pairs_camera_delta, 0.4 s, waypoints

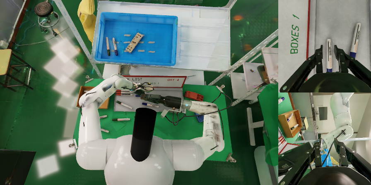R 22 27 966, -98 -17 5, 1 -34 -94, 34. L 73 13 1261, 49 20 85, 3 97 -25, 32. Camera 1247, 1 -33 -94

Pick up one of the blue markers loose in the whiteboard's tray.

R: position x=+0 y=+0 z=+0 rotation rx=+0.1 ry=-0.1 rz=+0.0 grip=-1 | L: position x=+5 y=+4 z=+11 rotation rx=-0.3 ry=+0.0 rz=+0.1 grip=-1
